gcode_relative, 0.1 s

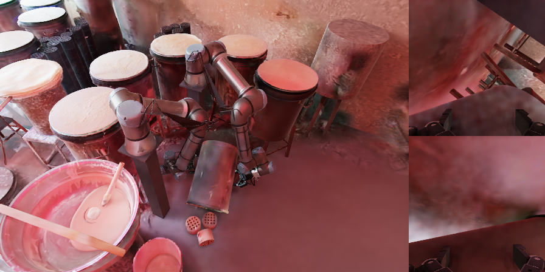R -404 -70 163, 75 27 -61, -42 90 -12, 87. L -126 -94 195, -60 -76 -25, 40 -56 73, 88. Camera -598 846 1602, 29 -62 -73, -91 -42 0

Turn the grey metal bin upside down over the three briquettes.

T1 G91 G1 X-1.0 Y5.7 Z6.2 A0.2 B-0.9 C0.3 S87.6
T2 G91 G1 X-1.2 Y4.8 Z6.6 A0.5 B-0.4 C-1.1 S87.6
